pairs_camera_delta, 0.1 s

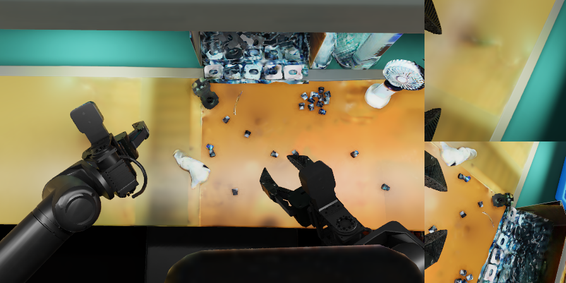R 144 51 809, -33 -47 82, 89 -45 10, 55. L -237 -17 898, -24 -29 93, 88 -47 8, 95. Camera 988, 0 -19 -98

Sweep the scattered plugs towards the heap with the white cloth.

R: position x=-58 y=-5 z=+21 rotation rx=-2.7 ry=+0.6 rz=-9.8 grip=-1 | L: position x=-42 y=-12 z=-3 rotation rx=+0.1 ry=+0.3 rz=+5.1 grip=-1
